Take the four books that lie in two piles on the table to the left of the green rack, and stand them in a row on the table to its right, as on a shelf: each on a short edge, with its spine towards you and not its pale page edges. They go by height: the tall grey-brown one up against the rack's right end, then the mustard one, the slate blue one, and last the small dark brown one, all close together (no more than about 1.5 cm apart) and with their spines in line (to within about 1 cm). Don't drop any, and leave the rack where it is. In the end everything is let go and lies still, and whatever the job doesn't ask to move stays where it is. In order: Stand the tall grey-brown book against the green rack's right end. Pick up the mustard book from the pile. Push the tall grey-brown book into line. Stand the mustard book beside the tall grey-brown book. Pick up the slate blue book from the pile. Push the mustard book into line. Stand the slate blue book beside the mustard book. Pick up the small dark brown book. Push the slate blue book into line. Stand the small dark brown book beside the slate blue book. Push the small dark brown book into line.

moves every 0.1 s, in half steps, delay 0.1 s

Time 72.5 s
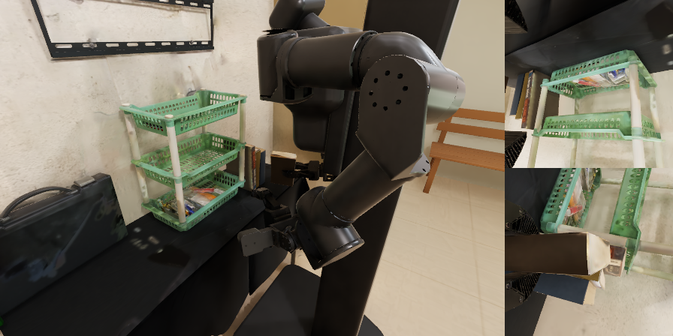C526 R534632526405512530528482594036e623557526 L501611413457535583484406531106e554510339

R503520589473530509490
R499516572481524507490
R496510545488514506490
R495506530491510505490
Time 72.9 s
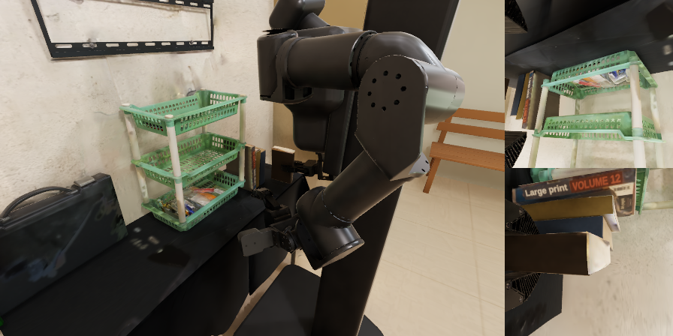C526 R536636544413514548549501587036e619562524 L501611413457535583484406531106e554510338

R498502513495504503490
R497498504
hold
hold
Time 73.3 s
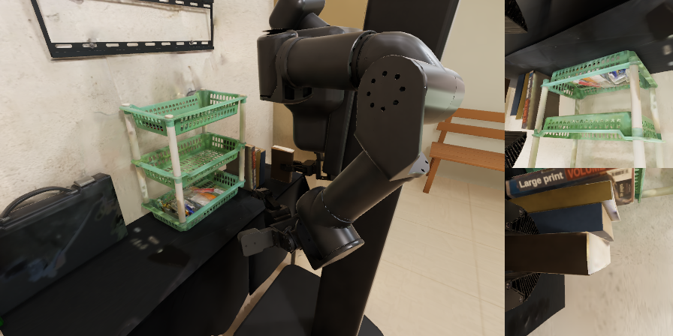C526 R535637547415514550551504586036e618563523 L501611413457535583484406531106e553510338

hold
hold
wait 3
R485506506
R470512511
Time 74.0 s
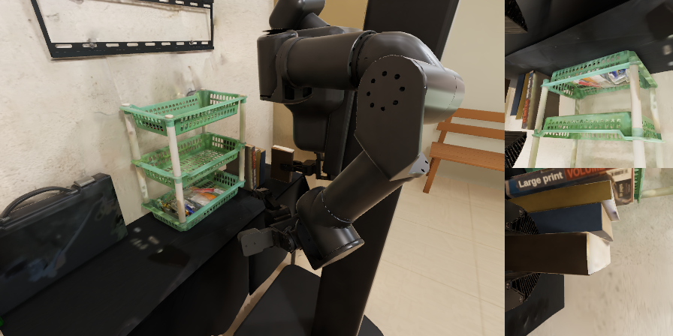C526 R535637547415514550551504586036e617563524 L501611413457535583484406531106e553510338

R454514515
R447514516
R447510514
R450506512
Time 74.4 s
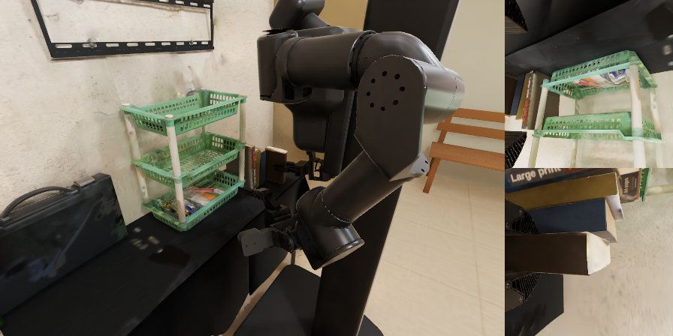C526 R526639550415514550551505586036e613566524 L501611413457535583484406531106e553510338

R461506511
R466504509
R481510503
R494514501
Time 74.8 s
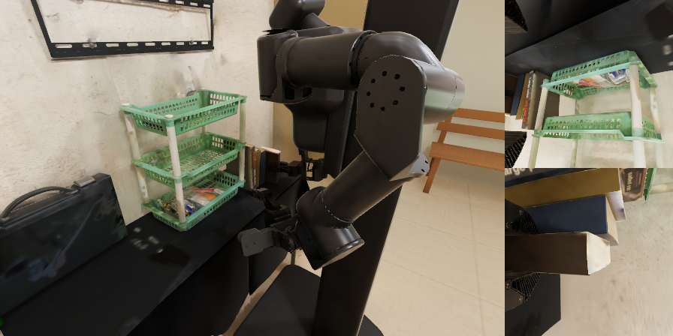C526 R519641552415514550551505586036e609568524 L501611413457535583484406531106e553510338

R500510500
hold
hold
hold
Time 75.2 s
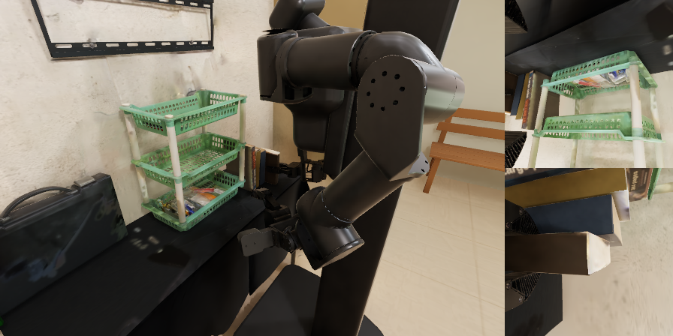C526 R518642552415514550551504586036e608569523 L501611413457535583484406531106e553510338

hold
R500502500
R499506498
R499504498500500500518
R500504500502500499517
R500504500502500499515
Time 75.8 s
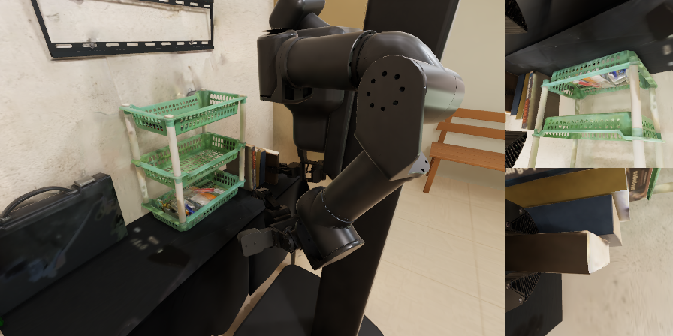C526 R518642552414513550551505586042e607569522 L501611413457535583484406531106e553510338

R503504501500500500507
R503504501
R503506501
R502506499
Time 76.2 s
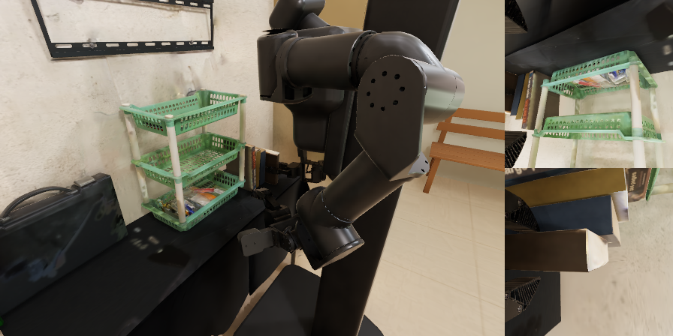C526 R518642552414513550551505586053e607570522 L501611413457535583484406531106e553510338

R502504499
hold
hold
R516504492
R531510482
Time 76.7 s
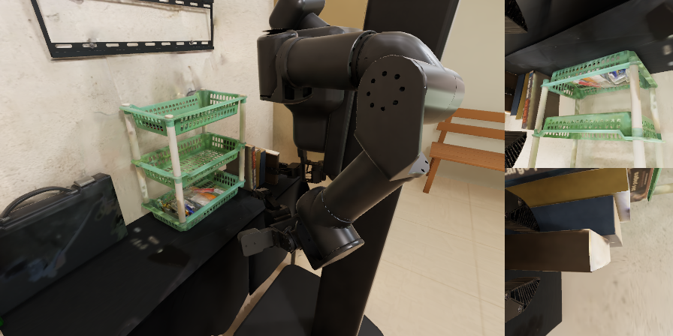C526 R518642552414513550551504586053e607570521 L501611413457535583484406531106e553510338

R555520462
R573526453
R570540457498502492474
R557548466498506488474
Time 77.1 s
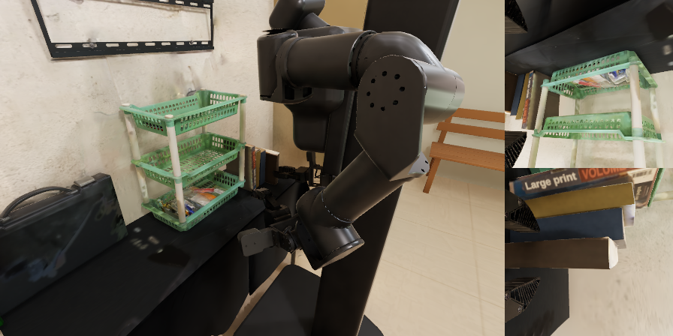C526 R529646545414513550551505586050e607572514 L501611413457535583484406531106e553510338

R528540485499506489460
R511536494498506488465
R501520502499504494477e506498495
R498502501500500500493e505500493
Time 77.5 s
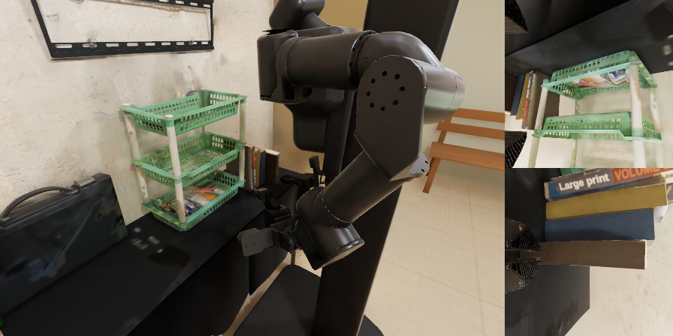C526 R534654542417521552554501584003e606574509 L501611413457535583484406531106e553510338

R505500502
R504500503
hold
hold
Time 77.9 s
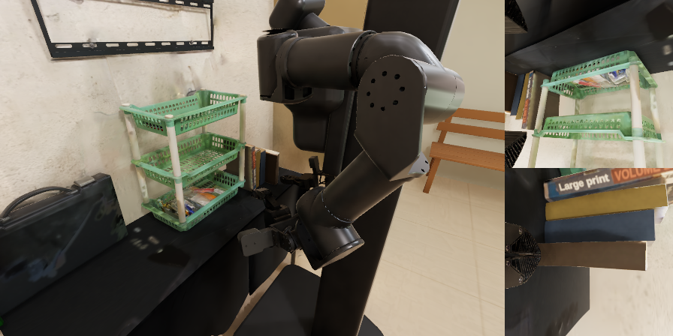C526 R534654542418520553554501584000e606574508 L501611413457535583484406531106e553510338

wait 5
R484500508
R471500518
R458496527
R451496528
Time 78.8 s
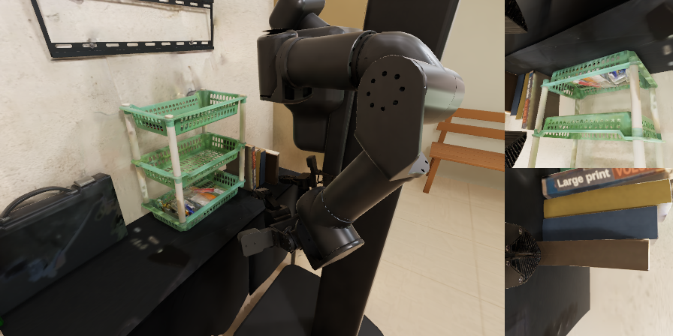C526 R531655544418521553554501584000e606574510 L501611413457535583484406531106e553510338

R448496530
R446494530
R455496526
R459496521
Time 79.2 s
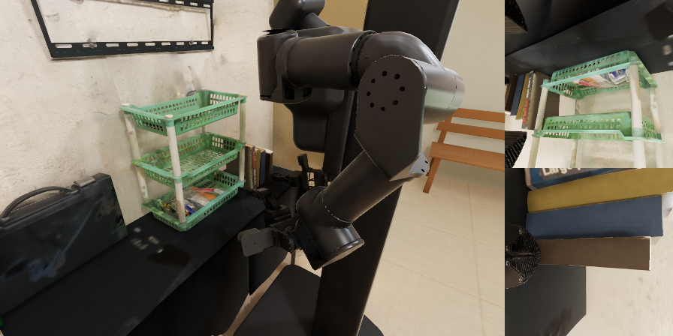C526 R522655550418521553554501584000e603574513 L501611413457535583484406531106e553510338

R470498516
R475496513
R488496506
R492496502
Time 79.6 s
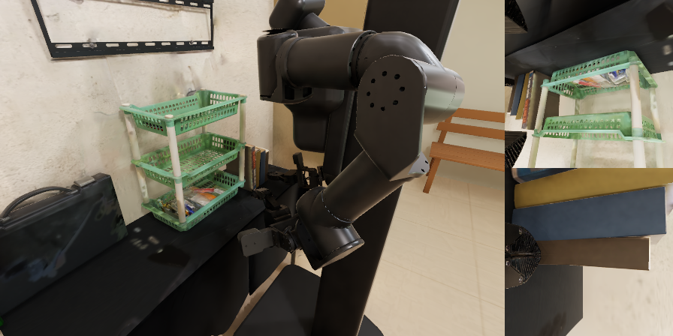C526 R517655553418521553554501584000e601574515 L501611413457535583484406531106e553510338

R510494493500500500514
R525490483500500500507
R549484461500500500520
R565476443500500500515
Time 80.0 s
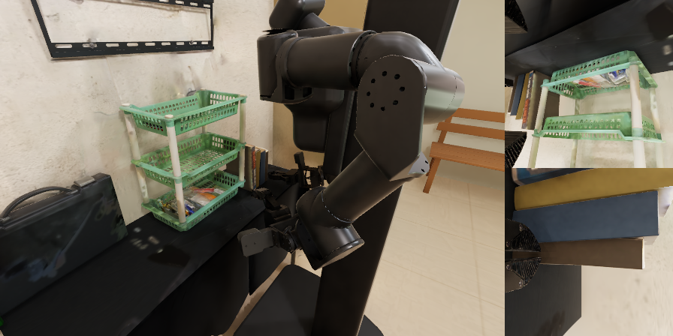C526 R520653551418520553554501584008e605573516 L501611413457535583484406531106e553510338

R564466419497500499540
R556454403497500499540
R541452406498500501540
R537458420498500501540e551470478
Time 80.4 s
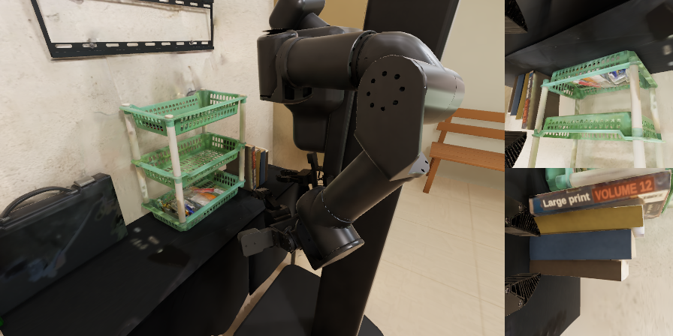C526 R531645534418520553554500584049e616567515 L501611413457535583484406531106e553510338

R525470444498500501540e537478481
R522482464497502499537
R508490485500502500524
R503496496500502500512
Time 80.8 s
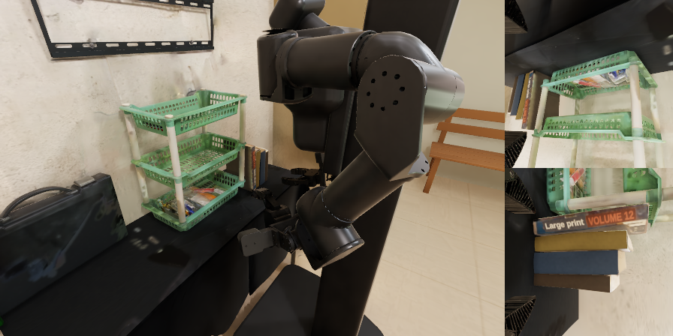C526 R536639523417521552554501584097e623563512 L501611413457535583484406531106e553510338

hold
hold
hold
hold
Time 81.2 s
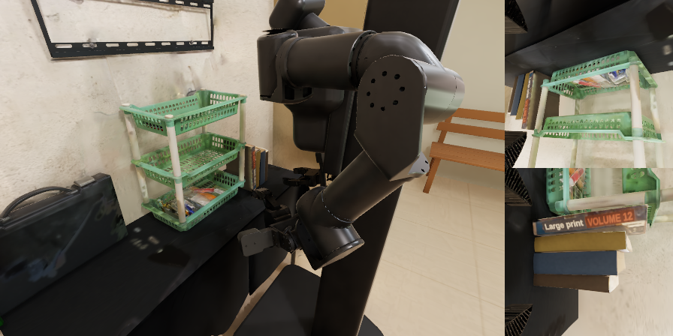C526 R536639523418520553554501584105e623563512 L501611413457535583484406531106e553510338

hold
hold
hold
hold
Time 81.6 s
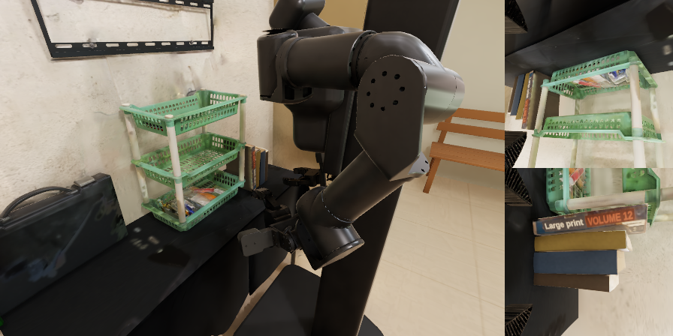C526 R536639523418520553554501584105e623563512 L501611413457535583484406531106e553510338

hold
hold
hold
hold
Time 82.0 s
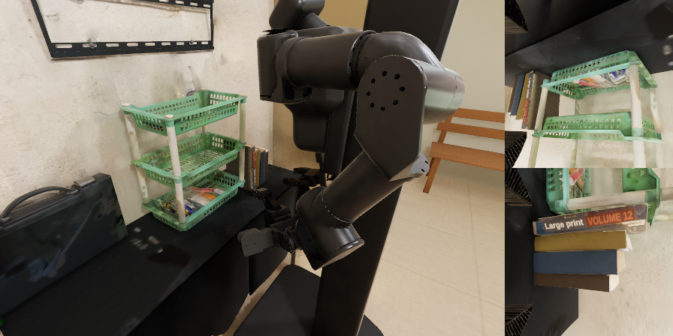C526 R536639523418520553554501584105e623563512 L501611413457535583484406531106e553510338

hold
hold
hold
hold
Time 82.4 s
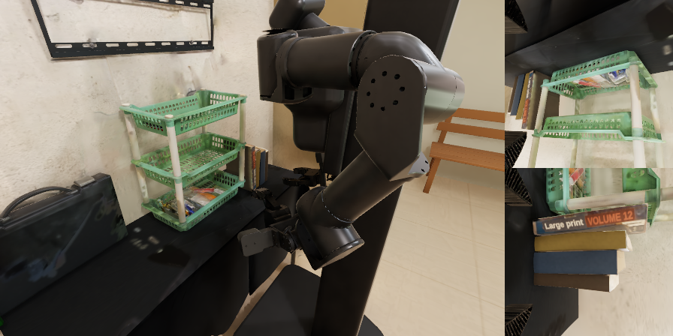C526 R536639523418520553554501584105e623563512 L501611413457535583484406531106e553510338

done
